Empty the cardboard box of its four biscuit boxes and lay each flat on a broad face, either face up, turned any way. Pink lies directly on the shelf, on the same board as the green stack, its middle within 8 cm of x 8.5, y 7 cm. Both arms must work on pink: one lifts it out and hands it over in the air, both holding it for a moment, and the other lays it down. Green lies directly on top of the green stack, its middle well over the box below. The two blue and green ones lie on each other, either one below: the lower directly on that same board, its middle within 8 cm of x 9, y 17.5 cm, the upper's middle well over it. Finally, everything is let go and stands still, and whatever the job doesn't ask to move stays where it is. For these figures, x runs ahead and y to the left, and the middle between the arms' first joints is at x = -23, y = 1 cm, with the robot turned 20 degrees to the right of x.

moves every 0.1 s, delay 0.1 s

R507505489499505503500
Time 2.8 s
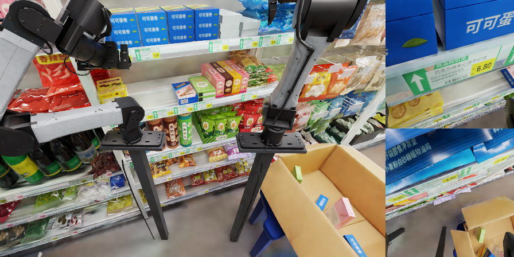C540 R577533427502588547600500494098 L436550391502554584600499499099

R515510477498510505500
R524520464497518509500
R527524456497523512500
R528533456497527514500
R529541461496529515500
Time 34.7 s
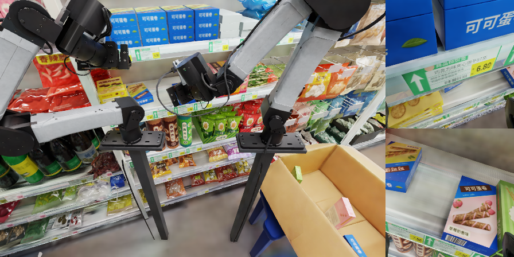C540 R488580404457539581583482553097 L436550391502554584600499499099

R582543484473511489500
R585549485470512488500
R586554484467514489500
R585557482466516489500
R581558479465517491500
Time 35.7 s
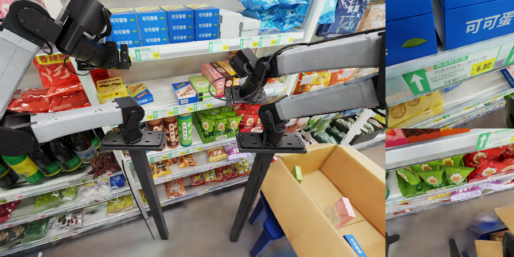C540 R548600404501582557600498501097 L436550391502554584600499499099

R546536469474512502500
R543535468474512503500
R541531467476511505500
R540527468478511506500
R540521470483512508500
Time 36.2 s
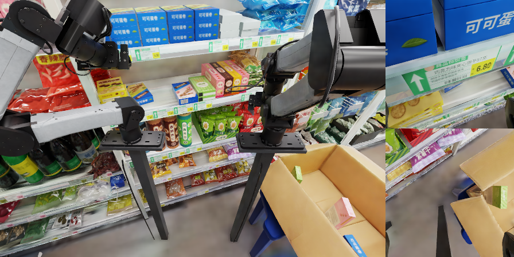C540 R574610394518595527594492466097 L436550391502554584600499499099

R542515476487512508500
R547511478490512508500
R552511478493512507500
R553514469494513507500
R554516463495513507500
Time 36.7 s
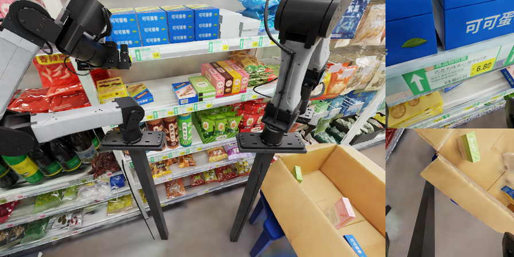C540 R595618378512599497578489438097 L436550391502554584600499499099

R552520454496513507500
R550523449497513507500
R545527441497513506500
R541529436497513505500
R537531433498513505500
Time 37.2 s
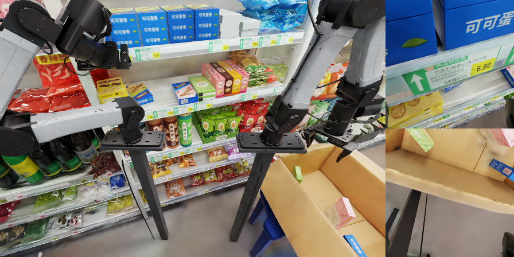C540 R617628355500599488554490417097 L436550391502554584600499499099

R534532431498513504500
R530535431499512503500
R525538432500512503500
R520541436501513503500
R518544439501513502500
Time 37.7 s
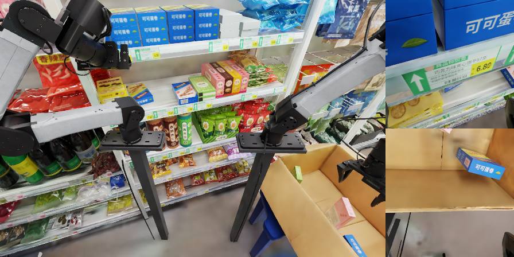C540 R633642324495599485530488405097 L436550391502554584600499499099

R514546449502513502500
R510548458503513502500
R504543473504510503500
R499539485505508503500
R495528497505506503500
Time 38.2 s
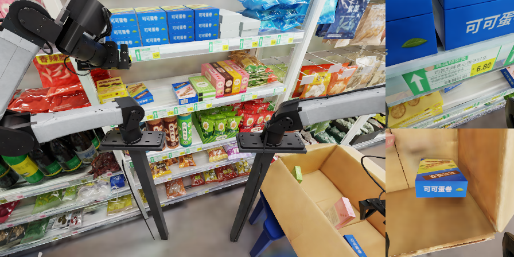C540 R642660301494599485511486402097 L436550391502554584600499499099

R493520504505504503500
R491512509505503503500
R492508510505502503500
R491507510505501503500
R491507510505501503500
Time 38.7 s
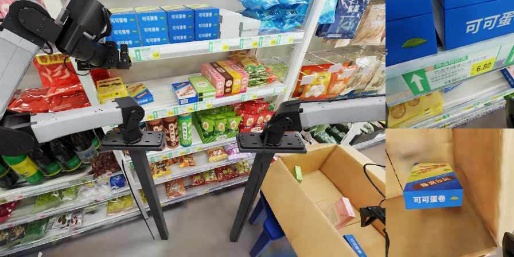C540 R643665298494599485507486401097 L436550391502554584600499499099

R489507511505500503500
R489507511505500504500
R489507511505500504500
R489507511505500504500
R489507511505500504500
R489507511505500504500
R490507511505500503500
R491505510505500503500
R493502508504500502500
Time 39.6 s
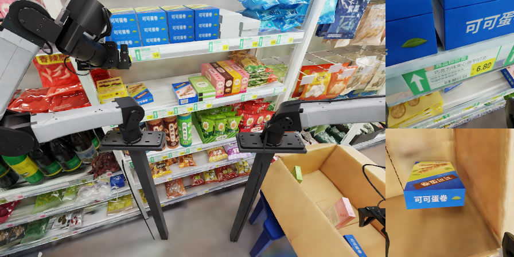C540 R642666299493599486507486401097 L436550391502554584600499499099

R494501507503500502500
R494501507503500502500
R494501507503500502500
R494501507503500502500
R494501507503500502500
R494501507503500502500
R495501506503500502500
R496501505
R497501504
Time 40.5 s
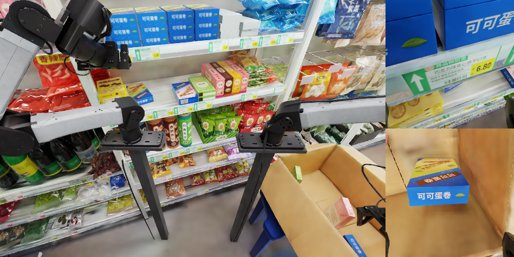C540 R641666300491599487507488401097 L436550391502554584600499499099

R499501503
R499501502
R499501502
R498507501500501499500
R497514499500502498500
R495524498500502497500
R496532496499502496500
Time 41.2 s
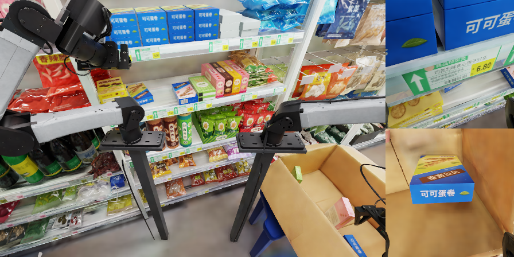C540 R639668301490599489506490401097 L436550391502554584600499499099

R500531493498502496500
R506527492497501495500
R514516490497501494500
R518507488496500493500
R518501488496500493500
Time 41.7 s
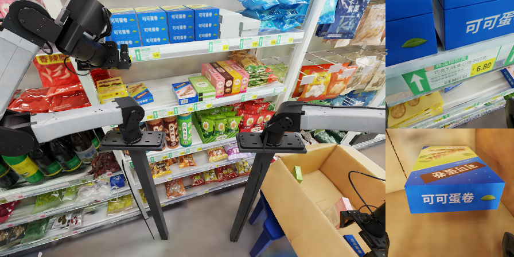C540 R634679302487599491505492400097 L436550391502554584600499499099

R515500490497500494500
R513500491497500495500
R512500492497500495500
R511501492497500495500
R511501492497500495500
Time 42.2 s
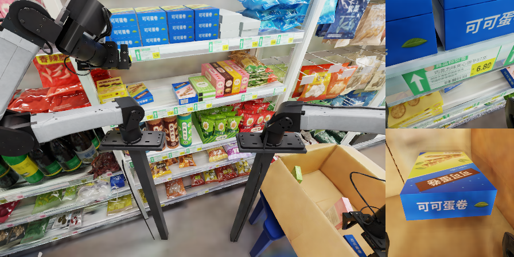C540 R636679301489599490505491401097 L436550391502554584600499499099

R510501493498500496500
R510501493498500496500
R510501493498500496500
R509500493498500496500
R509500493498500496500
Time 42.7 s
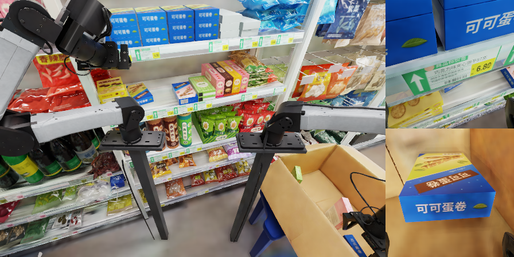C540 R636679301489599490505490401097 L436550391502554584600499499099

R509500493498500496500
R509500493498500496500
R509500493498500496500
R509500494498500496500
R508500495498500497500
R505500498
R503501499
R502501499
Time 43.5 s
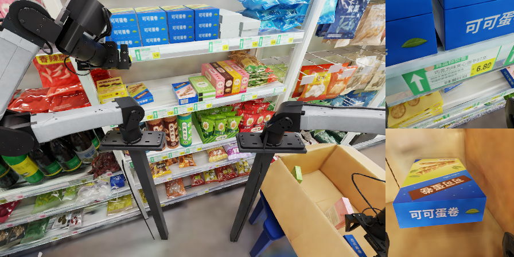C540 R638679299491599488504489401097 L436550391502554584600499499099

R502501500
R502500500
R502500499
R502500500
R502500500
R502500499
R503503499
R503506499
R503507499
R503508500
R503508500
R504507499
